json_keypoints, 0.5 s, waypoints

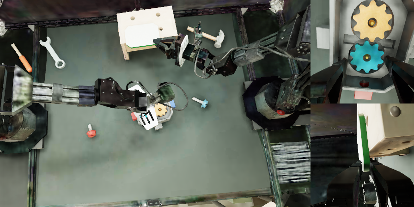R 228 -57 134, 55 83 -10, -5 -8 -99, 10. L 4 0 29, 6 -14 -99, -93 -36 0, 55. Camera -172 -24 810, 26 -2 -97, -9 -100 -1
{"right": {"points": [162.2, -156.5, 145.9, 228.8, -55.6, 148.7, 227.2, -58.1, 119.0]}, "left": {"points": [-2.7, 16.7, 147.5, -31.1, -13.7, 28.8, 39.1, 13.6, 28.9]}}

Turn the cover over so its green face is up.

{"right": {"points": [162.7, -154.7, 156.5, 229.0, -54.2, 154.3, 228.0, -55.9, 134.4]}, "left": {"points": [-1.8, 11.3, 177.4, -28.8, -18.2, 58.7, 38.1, 8.2, 58.7]}}
